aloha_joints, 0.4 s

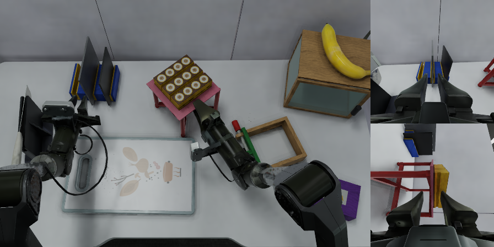R joints 35 127 -52 2 -68 -92, 438 -11 143, 84 54 -2, 1 1 100, 37. L joints 6 111 -40 10 -50 -4, 468 319 124, 95 -3 -31, -4 -100 -1, 22. Camera 5 4 999, 41 2 -91, 2 -100 -2
[0.102, 1.932, -0.706, 0.167, -0.878, -0.061, 0.23, 0.617, 2.214, -0.911, 0.031, -1.186, -1.601, 0.37]

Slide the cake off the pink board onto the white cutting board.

[0.102, 1.932, -0.706, 0.167, -0.878, -0.061, 0.23, 0.614, 2.223, -0.943, 0.037, -1.165, -1.597, 0.37]
